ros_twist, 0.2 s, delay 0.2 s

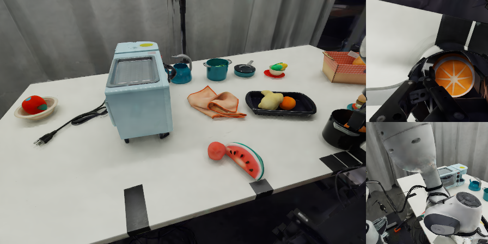R 316 -243 57, -1 0 -100, -8 100 1, 51. Camera 150 376 442, 72 -29 -63, -40 -91 -4

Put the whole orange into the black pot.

twist: {linear: {x: 0.000, y: 0.000, z: 0.000}, angular: {x: 0.01, y: -0.01, z: -0.01}}
gripper: {position: 0.063}
